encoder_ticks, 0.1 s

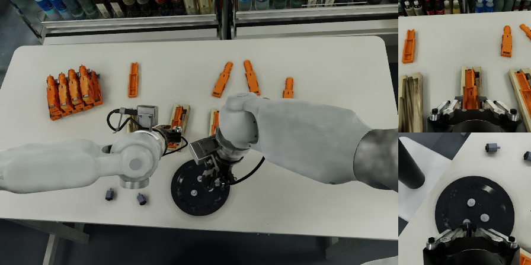R joints 36 50 -99 95 32 -5 -50, 403 -106 20, -17 30 -94, 87 50 1, 5. L joints -11 -67 72 -95 -120 4 -64, 567 2 28, 60 -6 -80, -10 -100 0, 27. Camera 154 -205 872, 42 15 -90, 6 -99 -13
2463,2620,919,3125,2416,1994,1483,5,1918,1288,2867,965,680,2095,1319,27

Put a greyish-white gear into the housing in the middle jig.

2463,2620,919,3125,2416,1994,1483,0,1906,1307,2860,905,668,2085,1280,28
